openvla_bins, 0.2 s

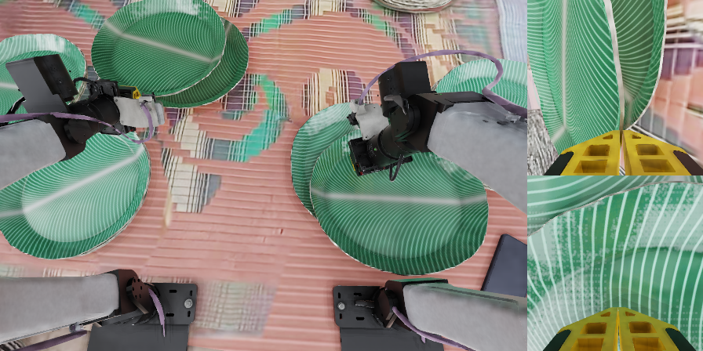R 207 -30 553, -4 17 98, 97 -24 8, 0. L -274 -166 560, 20 -50 84, 0 86 51, 2. Camera 557, -2 -35 -94

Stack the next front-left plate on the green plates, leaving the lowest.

123 122 135 128 128 128 0 128 128 128 128 128 128 0
